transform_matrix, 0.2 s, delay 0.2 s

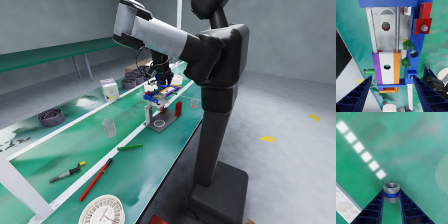R 479 -207 27, 14 19 -97, 81 -59 1, 28. L 285 40 274, 1 -16 -99, 99 -13 4, 77. Camera -163 769 644, 41 -72 -56, -87 -50 0
right matrix: 0.573 0.807 0.144 0.479 0.785 -0.591 0.185 -0.207 0.235 0.007 -0.972 0.027; gripper: 0.028
left matrix: 0.132 0.991 0.015 0.285 0.979 -0.128 -0.157 0.040 -0.154 0.035 -0.987 0.274; gripper: 0.077

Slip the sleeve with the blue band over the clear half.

right matrix: 0.579 0.783 0.226 0.468 0.754 -0.620 0.218 -0.216 0.311 0.044 -0.949 0.053; gripper: 0.000
left matrix: 0.124 0.989 0.084 0.306 0.940 -0.090 -0.328 -0.001 -0.317 0.119 -0.941 0.314
